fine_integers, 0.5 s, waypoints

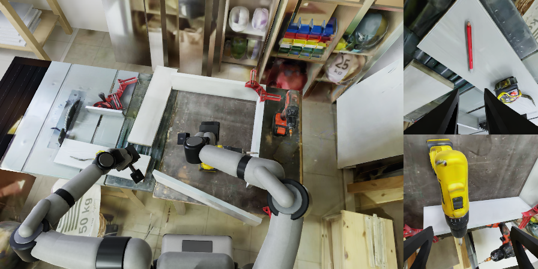R 443 -49 274, 32 -24 -92, 94 -2 33, 88. L 416 306 120, 23 17 -96, -62 79 -1, 28. Camera 43 -3 1172, 43 0 -90, 2 -100 2
44269,-4879,27440,19988,18734,1006,8822,41576,30573,12031,-9383,27041,1238,2836

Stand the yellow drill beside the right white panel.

44582,-5257,18320,20145,18831,-435,8932,41588,30580,12034,-9386,27027,1238,2872
